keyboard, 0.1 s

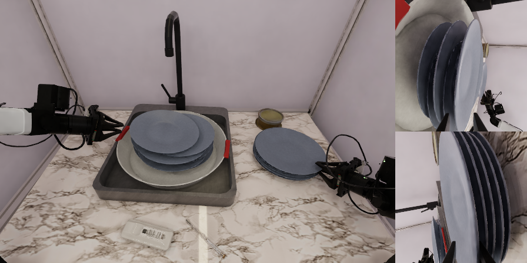R 410 498 421, -47 33 82, 16 94 -29, 22. L -250 405 498, 76 45 47, 42 -89 19, 24. Camera 563, 1 64 77, 100 -2 0

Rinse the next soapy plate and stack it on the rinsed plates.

R> r1 k1 l1 z2 L> d5 f2 e1
